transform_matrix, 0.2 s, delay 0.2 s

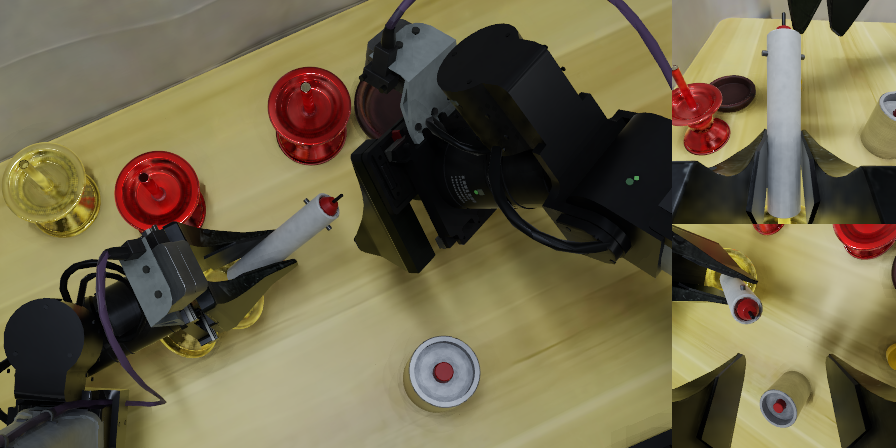R 283 -94 179, 42 54 -73, 41 -83 -39, 65. L 300 2 122, 9 -99 5, -100 -9 2, 24. Camera 117 23 958, 22 -9 -97, -38 -92 0
right matrix: 0.811 0.408 0.420 0.283 0.134 -0.828 0.545 -0.094 0.570 -0.385 -0.726 0.179; gripper: 0.065
left matrix: 0.014 -0.996 0.087 0.300 0.052 -0.086 -0.995 0.002 0.999 0.018 0.050 0.122; gripper: 0.024

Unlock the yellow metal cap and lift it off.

right matrix: 0.741 0.439 0.508 0.303 0.100 -0.820 0.563 -0.085 0.664 -0.366 -0.652 0.201; gripper: 0.066
left matrix: 0.013 -0.996 0.087 0.301 0.051 -0.086 -0.995 0.002 0.999 0.018 0.050 0.122; gripper: 0.013
